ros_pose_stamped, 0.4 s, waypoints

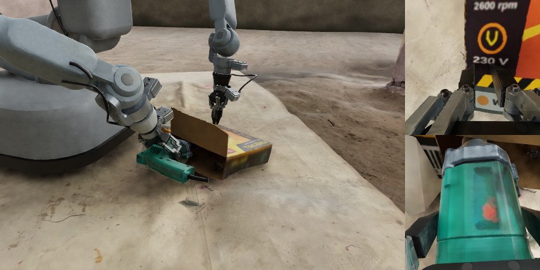R 282 -158 109, 10 53 -84, 98 -21 -2, 88. L 337 169 99, -8 -10 -99, -34 -93 12, 19. Camera 627 -885 532, -28 87 -41, 95 31 0
right_pose: {position: {x: 0.2818, y: -0.1579, z: 0.1090}, orientation: {x: -0.747, y: -0.603, z: -0.213, w: 0.183}}
right_gripper: {position: 0.0884}
left_pose: {position: {x: 0.3372, y: 0.1692, z: 0.0994}, orientation: {x: 0.982, y: -0.176, z: -0.029, w: 0.056}}
left_gripper: {position: 0.0193}

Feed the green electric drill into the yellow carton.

right_pose: {position: {x: 0.2870, y: -0.1415, z: 0.1050}, orientation: {x: -0.745, y: -0.604, z: -0.215, w: 0.183}}
right_gripper: {position: 0.0663}
left_pose: {position: {x: 0.3372, y: 0.1692, z: 0.0994}, orientation: {x: 0.982, y: -0.177, z: -0.028, w: 0.052}}
left_gripper: {position: 0.0200}
